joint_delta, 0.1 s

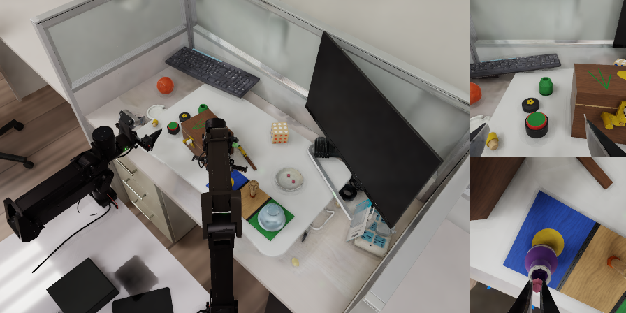R joints 49 114 101 -63 6 20, 301 19 84, 21 12 -97, 47 -88 -1, 9. L joints 3 0 2 -3 0 -1, 244 314 127, 100 5 -7, 5 -100 3, 87. Camera -150 -491 1063, 43 43 -79, 71 -70 0

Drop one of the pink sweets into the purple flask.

R501492497502507499493
